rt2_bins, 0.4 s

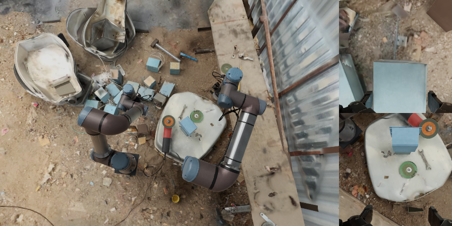R 446 -279 424, -1 0 -100, 71 71 -1, 88. L 496 340 -27, 0 0 -100, -86 51 1, 87. Camera -58 -27 1615, 30 4 -95, 13 -99 0

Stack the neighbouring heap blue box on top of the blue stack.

0 128 128 128 128 128 128 1 127 128 125 128 128 128 0
